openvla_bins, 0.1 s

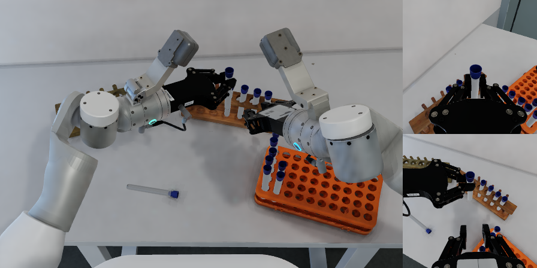R 96 -39 789, -32 -20 93, 90 -38 22, 25. L 48 -99 851, 82 -31 48, 54 69 -48, 12. Camera 878, -3 -56 -83

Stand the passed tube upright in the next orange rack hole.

125 125 125 128 128 128 89 129 132 125 127 131 130 0
